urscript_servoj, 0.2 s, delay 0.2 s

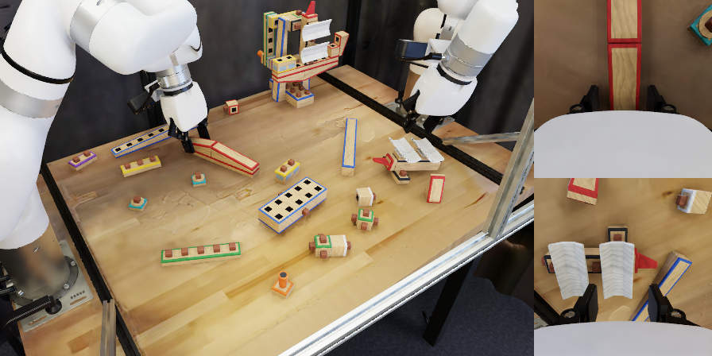R joints 16 -21 30 37 -6 63 158, -187 -275 150, 28 7 -96, 37 91 18, 50. L joints 159 -34 -124 61 -54 57 -44, 204 97 27, -24 -10 -97, -38 93 -1, 56. Camera -679 499 700, 63 -45 -64, -58 -82 0
servoj([0.2726, -0.3606, 0.5263, 0.6406, -0.1052, 1.0967, 2.7608]) # right
rq_move(112) # right
servoj([2.7785, -0.5884, -2.1703, 1.0683, -0.9429, 0.9963, -0.7730]) # left
rq_move(93) # left

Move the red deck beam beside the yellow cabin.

servoj([2.7880, -0.6028, -2.1807, 1.0761, -0.9455, 1.0006, -0.7750]) # left
rq_move(249) # left
